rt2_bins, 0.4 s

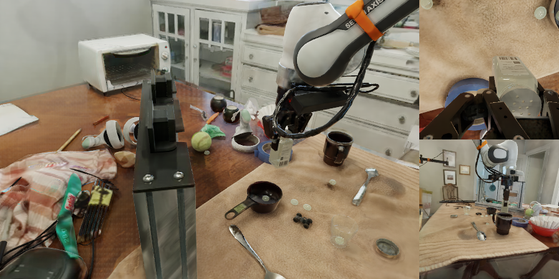R 571 -144 102, 3 -1 -100, 55 83 1, 43. Camera 390 516 500, 45 -73 -51, -84 -54 2

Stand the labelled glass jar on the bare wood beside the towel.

0 128 128 127 128 128 129 248
